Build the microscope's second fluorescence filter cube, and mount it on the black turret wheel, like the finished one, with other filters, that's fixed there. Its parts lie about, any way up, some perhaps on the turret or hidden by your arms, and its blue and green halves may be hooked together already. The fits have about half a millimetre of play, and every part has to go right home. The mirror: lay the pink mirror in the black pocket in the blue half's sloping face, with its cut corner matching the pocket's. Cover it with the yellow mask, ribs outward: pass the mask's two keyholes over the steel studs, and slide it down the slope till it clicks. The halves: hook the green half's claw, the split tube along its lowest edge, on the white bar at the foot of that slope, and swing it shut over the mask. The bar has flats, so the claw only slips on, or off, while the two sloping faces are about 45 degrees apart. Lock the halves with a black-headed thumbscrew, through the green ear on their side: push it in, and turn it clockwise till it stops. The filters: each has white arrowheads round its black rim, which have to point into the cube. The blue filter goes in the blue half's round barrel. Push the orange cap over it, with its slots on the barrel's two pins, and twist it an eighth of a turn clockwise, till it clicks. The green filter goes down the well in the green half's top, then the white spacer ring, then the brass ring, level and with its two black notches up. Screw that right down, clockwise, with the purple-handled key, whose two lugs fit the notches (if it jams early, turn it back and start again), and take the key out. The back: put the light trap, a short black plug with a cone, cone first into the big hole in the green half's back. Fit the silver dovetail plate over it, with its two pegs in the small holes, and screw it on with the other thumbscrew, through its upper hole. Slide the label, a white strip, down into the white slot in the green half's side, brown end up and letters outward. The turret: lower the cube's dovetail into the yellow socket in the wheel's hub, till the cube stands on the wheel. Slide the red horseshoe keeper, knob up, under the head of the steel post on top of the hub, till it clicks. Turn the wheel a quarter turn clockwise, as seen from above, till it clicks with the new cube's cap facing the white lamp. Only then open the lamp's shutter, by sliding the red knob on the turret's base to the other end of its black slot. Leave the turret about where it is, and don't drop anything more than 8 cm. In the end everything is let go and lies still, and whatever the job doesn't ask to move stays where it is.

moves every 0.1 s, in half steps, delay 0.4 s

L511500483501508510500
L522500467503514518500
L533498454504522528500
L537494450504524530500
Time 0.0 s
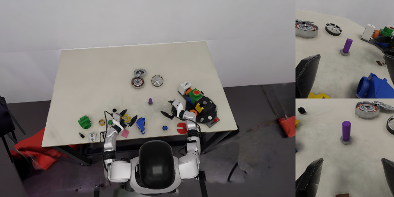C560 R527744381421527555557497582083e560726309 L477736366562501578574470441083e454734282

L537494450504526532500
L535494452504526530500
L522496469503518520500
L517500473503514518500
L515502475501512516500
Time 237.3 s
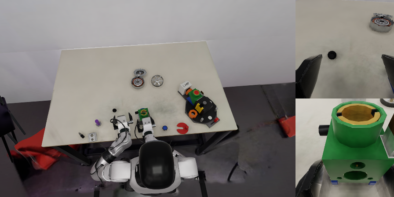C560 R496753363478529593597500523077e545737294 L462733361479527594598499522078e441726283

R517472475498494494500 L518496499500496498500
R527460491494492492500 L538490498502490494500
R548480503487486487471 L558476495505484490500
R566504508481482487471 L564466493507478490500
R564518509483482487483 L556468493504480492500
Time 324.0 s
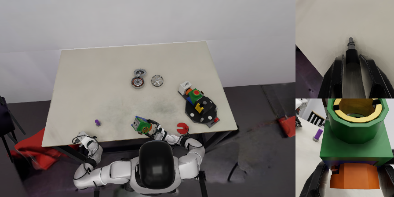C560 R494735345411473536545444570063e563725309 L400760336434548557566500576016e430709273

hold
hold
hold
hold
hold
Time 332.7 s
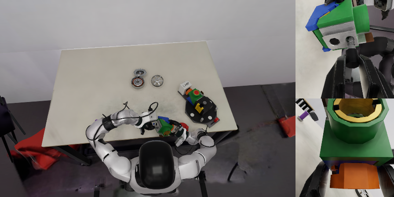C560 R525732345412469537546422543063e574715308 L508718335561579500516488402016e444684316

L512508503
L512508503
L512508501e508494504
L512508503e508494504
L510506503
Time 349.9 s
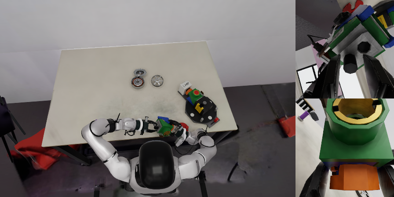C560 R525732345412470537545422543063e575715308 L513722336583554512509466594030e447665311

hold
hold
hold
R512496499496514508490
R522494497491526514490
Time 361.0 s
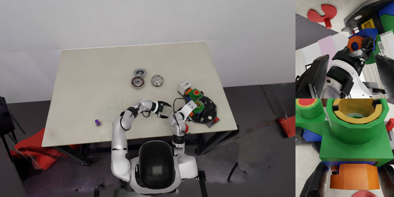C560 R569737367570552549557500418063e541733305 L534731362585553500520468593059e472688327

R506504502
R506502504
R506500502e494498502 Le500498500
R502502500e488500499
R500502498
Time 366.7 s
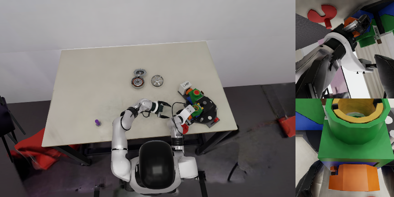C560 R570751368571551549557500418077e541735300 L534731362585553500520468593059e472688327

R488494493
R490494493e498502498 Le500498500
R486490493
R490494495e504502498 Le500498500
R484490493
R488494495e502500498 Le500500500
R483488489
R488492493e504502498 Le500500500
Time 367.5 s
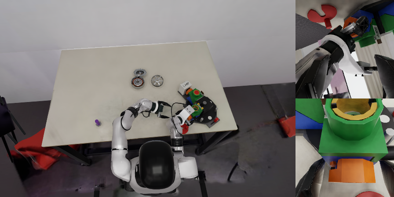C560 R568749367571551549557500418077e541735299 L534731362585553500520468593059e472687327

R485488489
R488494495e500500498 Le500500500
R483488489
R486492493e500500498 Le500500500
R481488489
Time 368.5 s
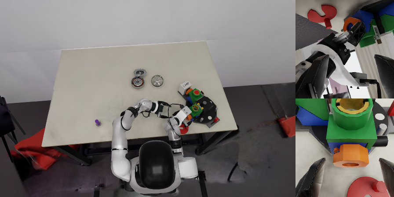C560 R563745363571551549557500418077e541736297 L534731362585553500520468593059e472687327

R532514470498476504500
R554520467500462506460
R558514469502458508460e568506424
R540502470502454506468e562496429
R526494469502456504487
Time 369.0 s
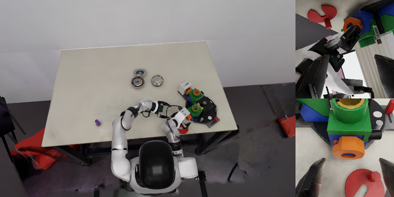C560 R563745359568552552562498421077e544736293 L534731362585553500520468593059e472687327

R510486468502456502500
R494486468500454504500
R482484463496456504500
R478486463496458502500
R483490473496472502500
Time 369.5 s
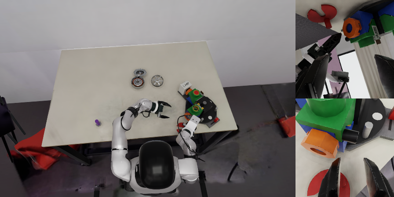C560 R571747351545554571584499446032e558736278 L534731362585553500520468593059e472687327

R485494477496476500500
R485496481494478502500
R489498479492478500500e535468478
R495498486494484500500e531472484
R498504496496490500500
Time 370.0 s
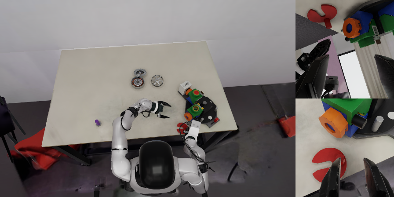C560 R566745345523557579596500472032e567731268 L534731362585553500520468593059e472687327

R498510504498492502500
R504514508496492502500
R508516508496492500500
R510512507496494500500
R512508503
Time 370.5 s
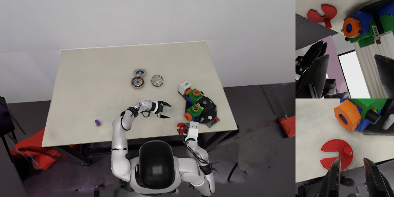C560 R562745343510560579599500487032e571727267 L534731362585553500520468593059e472687327

R512504501
R512502501
R514502499
R514502499
R512500499
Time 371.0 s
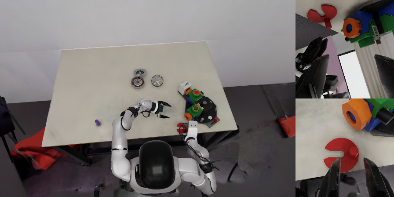C560 R561747345505562579600501493032e573726268 L534731362585553500520468593059e472687327

R508500500
R506500500
R504500500
hold
hold
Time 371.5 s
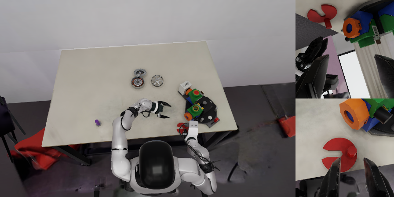C560 R562748345506562578600500492032e573726268 L534731362585553500520468593059e472687327

hold
R498518506
R497534512
R497536512
R497528516
R497520520
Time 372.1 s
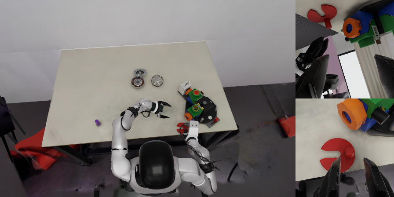C560 R563748345507562578600500491032e573726268 L534731362585553500520468593059e472687327

R497516520
R497516516
R497512512
R497512514
R497510514
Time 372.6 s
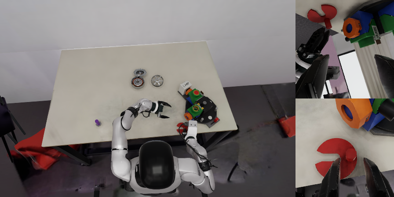C560 R563754348507562578600499491032e571728269 L534731362585553500520468593059e472687327

R497510514
R497506510
R496502506
R496500504
R494498504502498500474
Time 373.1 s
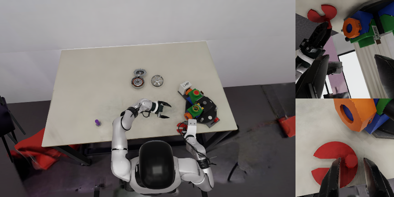C560 R563757351507562578600499491032e571729271 L534731362585553500520468593059e472687327

R494498504502498500474
R494498504502500500486
R496498502500500500492
R498498500500500500492
R500500500500498500492
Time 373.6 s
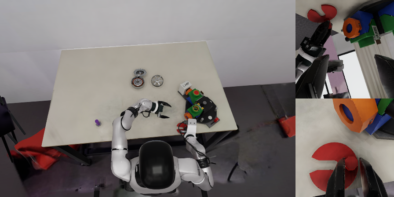C560 R563757352507562578600499491015e571729272 L534731362585553500520468593059e472687327

hold
hold
hold
hold
R502496500 L480496497
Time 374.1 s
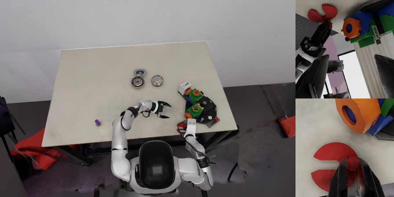C560 R562757352506562578600500492015e571729272 L534731362585553500520468593059e472687327

R502488500 L458494496
R500484500 L434492492
R498480500 L424496490
R498482500 L427494488
R500472496502502500490 L427496486
R502464492504502498490 L425494486
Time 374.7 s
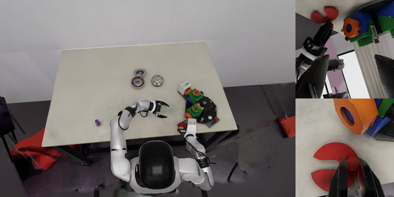C560 R563756352507562578600499492015e571729272 L528729363585553501519468593059e467685326

R503460490 L423494488
R514460469510502495490 L423496486
R525458451517504491490 L421496486
R529452445523506489490 L423496486
R540440460531506490490 L425496488
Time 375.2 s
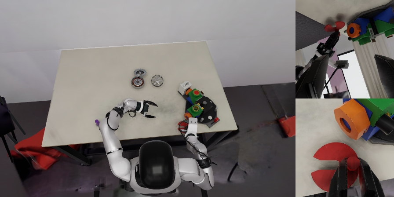C560 R564751351509561579600498490015e572728271 L512727362585553501519468593059e457683324

R550440467531508490490 L426494492
R556440473531508490490 L432492494
R558440493522508493490e506466468 L448492497
R563440511518510495490e524472497 L458492498
R565446520512510499490 L464494498500498500500
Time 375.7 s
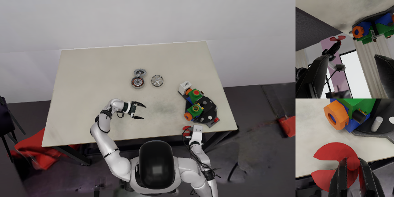C560 R571742339516550585599494485015e572721257 L493726359584554499520469593059e448683319

R567452524508514502490 L476496501
R566454530506512504490 L488500499
R566458534502512504490 L496502500
R568462534498514504490
R568464538498514506490
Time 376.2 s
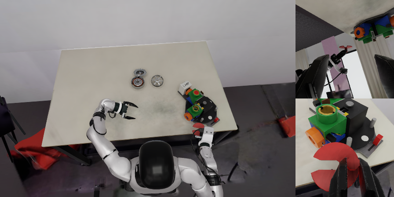C560 R584730340523538590597492479015e575715254 L485724358584554500521469593059e445685317

R566466540498516506490
R566474546493520510490
R561480551489522509490
R557490551487522511490
R545514557481526515490
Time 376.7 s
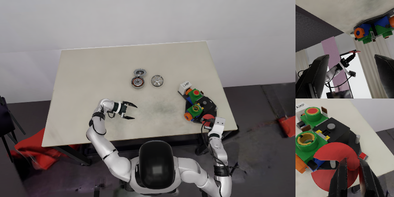C560 R596721350528537588596494472015e583711265 L484724358584554500520469593059e444685317

R533528560477528517490
R520534541477522515490
R515546527477520511490
R511544523479518509490
R507536526484516507490
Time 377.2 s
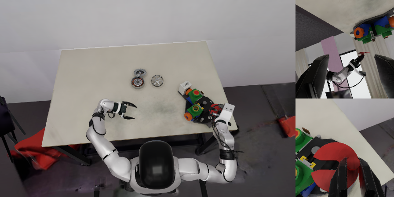C560 R605717364538545581591499458015e587706281 L484724358585553500520469593059e444685317

R507534518484514507490
R507526512488510505490
R508520508494508504490
R506516506496506502490
R506512506
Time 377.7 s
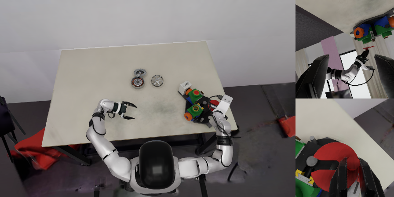C560 R606725371543558569585499447015e586705294 L484724358585553500520469593059e444685317

R506506508500506500490
R506506508
R503504510
R506498506
R504494504
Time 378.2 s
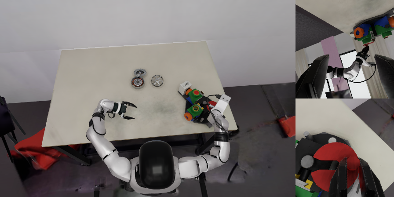C560 R606730372545562565583498445015e585706298 L484724358585553500520469593059e444685317

R502490504
R502490504
R502490504
R502490504
R502490504
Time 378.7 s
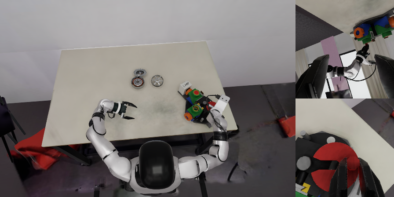C560 R607732373546562564582497443015e584707299 L484724358585553500520469593059e444685317

R502492504
R502494502
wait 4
R498508502498500500490
R498514502
R496520502496500498490
R494520504
R492518504
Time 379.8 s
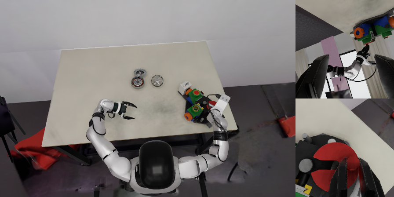C560 R607731373546561564582499443015e584707299 L484724358585553500520469593059e444685317

R492512504
R494508504
R494508506
R490508507500500502490
R486508507
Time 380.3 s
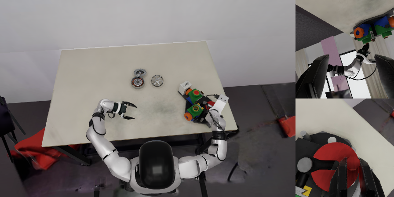C560 R606734374546562563582497443015e583708300 L484724358585553500520469593059e444685317

R486504507500500502490
R486504507502498502490
R485502509
R485502509502498504490
R483502509
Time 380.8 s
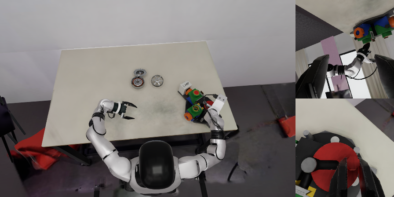C560 R604734375546562563582498442015e582709301 L484724358585553500520469593059e444685317

R483502511
R481500513
R481500513
R488500507
R492500506
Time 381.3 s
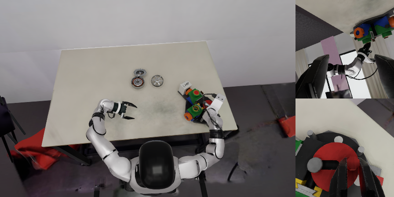C560 R602735377545562564582500442015e581710302 L484724358585553500520469593059e444685317

R496500504
R496500502
R496500502
R496500502
R496500502
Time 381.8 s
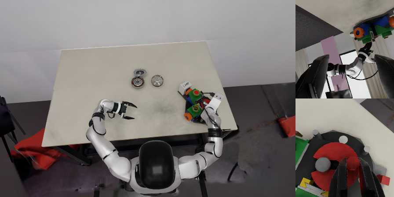C560 R600735378545563564582500443015e580710304 L484724358585553500520469593059e444685317

R496500502
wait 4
R496500504
R492500506
R490500507
R490500507
R490500507
R490498507
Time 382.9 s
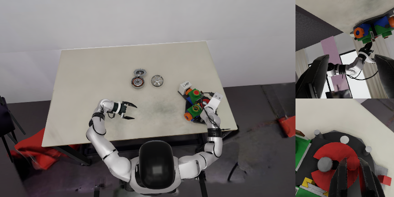C560 R599735379545562564582500443015e580710304 L484724358585553500520469593059e444685317

R487498509
R487498509
R490498507
R494498504
R496498504
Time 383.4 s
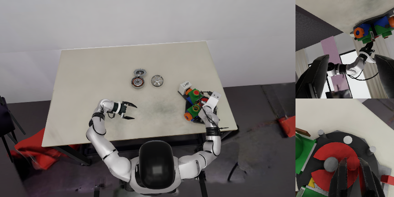C560 R597735380545562564582500443015e579711306 L484724358585553500520469593059e444685317

R496498504
R496498504
R496498504
R496500504
R496500502
R496498502
R496498502
R496500502
R496498502
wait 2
R498498502500500500514
R498498502500500500511
R500500500500500500508
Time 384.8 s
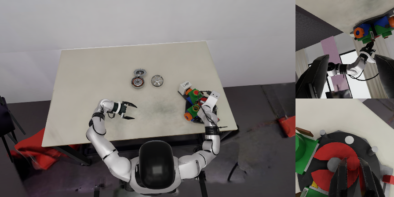C560 R597735381546562563582499442015e578711307 L484724358585553500520469593059e444685317

R506504496
R506502496
R506502496
R506502496
R504502496
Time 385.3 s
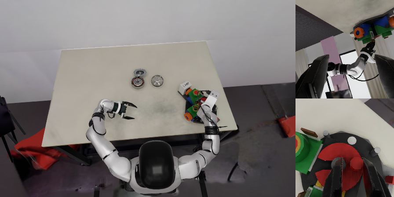C560 R596734381545562564582500443026e578711306 L484724358585553500520469593059e444685317

R504502496
R504502496
R504502498
R502502498
R502504498
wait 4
R494494492
R489486485
R481476479
R477468475
R476462469502494500500
R474456465504490500500
R476462457506476498500
R477472451508466498500
R481486451510458499500e522508425
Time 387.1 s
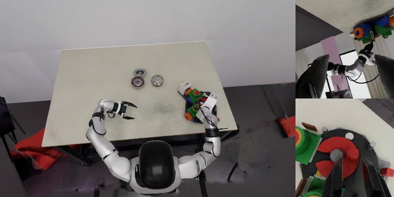C560 R594731377545562564582499443026e579711303 L484724358585553500520469593059e444685317

R480494457514456501500e514512425
R488504459514456499500
R496510460514458495500
R496520460514458495500
R496526462516460495500
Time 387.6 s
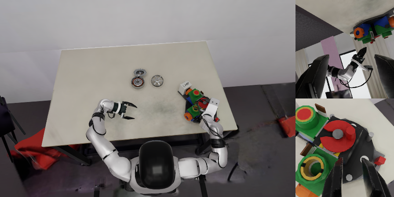C560 R589728366531561573592500460026e584711291 L484724358585553500520469593059e444685317

R499514478512474497500
R501514488512478497500
R499522490508480496500
R503536484504482496500
R501532486504484498500
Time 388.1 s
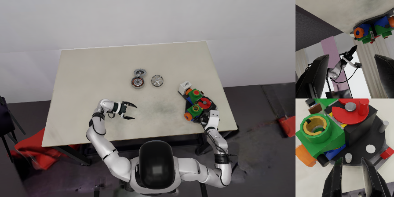C560 R587736355505556583600501492026e584713273 L484724358585553500520469593059e444685317

R503522490502490498500
R502520496500494498500
R502518502500496498500
R502518506
R502518506500496500500
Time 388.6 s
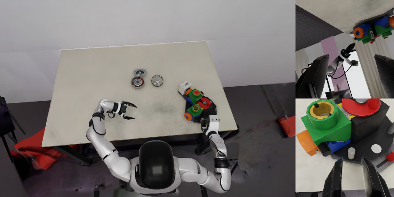C560 R586740354495551586600500506026e583714269 L484724358585553500520469593059e444685317

R500520506
R502518504
R502512500
R502510496
R502506496
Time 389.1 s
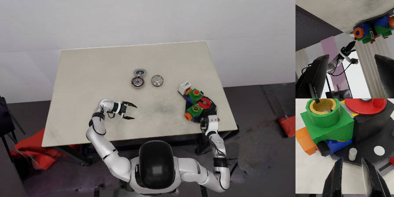C560 R586742356492550586600500509026e583715270 L484724358585553500520469593059e444685317

R502506496
R502504496
R502504496
R502504496
hold
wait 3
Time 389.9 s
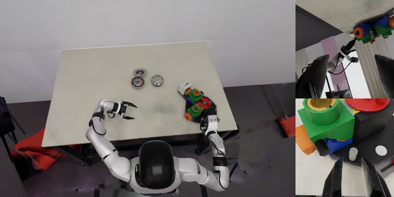C560 R586744356492551586600500510026e583716271 L484724358585553500520469593059e444685317

R502516508
R503530514
R501534512
R499528514
R497520516
R497516520
R497516514
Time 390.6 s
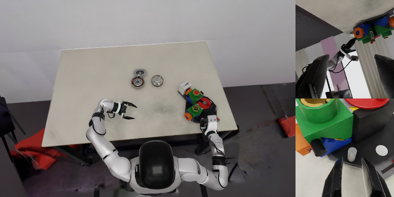C560 R586748358492550586600500509026e582717273 L484724358585553500520469593059e444685317

R497512512
R495510512
R495508516
R495508516
R495506510
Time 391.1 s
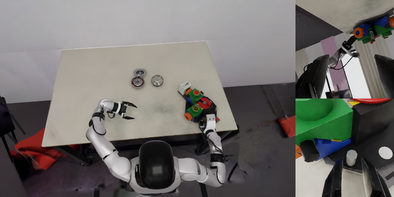C560 R586751361492551586600500509026e581719276 L484724358585553500520469593059e444685317

R496504504
R496500504500496500485
R496500504500496500485
R496500502500498500491
R498498502
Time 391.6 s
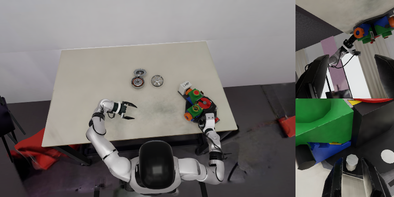C560 R586753363492551586600500509026e581720278 L484724358585553500520469593059e444685317

R496498502
R498498502
R498498502500498500506
hold
hold
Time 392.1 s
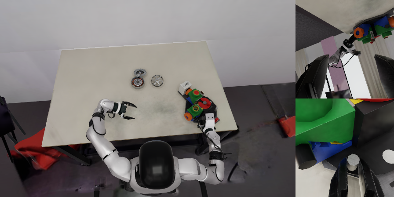C560 R586753363491551586599500510015e581720279 L484724358585553500520469593059e444685317

hold
R490498503502506500500
R482498507502514500500
R471498508502518500500
R469498510500520500500
R467498512500518500500
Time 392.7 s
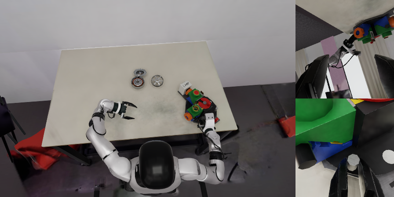C560 R586753363492551585600499510015e580721279 L484724358585553500520469593059e444685317

R467498514500518502500
R469498514500518502500
R471498516500518500500
R473498517500518500500
R473498519500518500500
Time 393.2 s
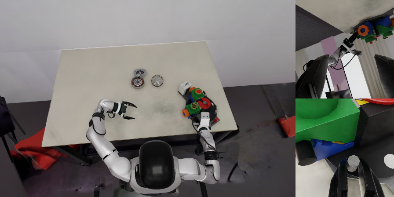C560 R580753365505551586600499495015e577725280 L484724358585553500520469593059e444685317

R475498521500518500500
R475498521500518500500
R477498523502518500500
R477498525502518500500
R477498527502518500500
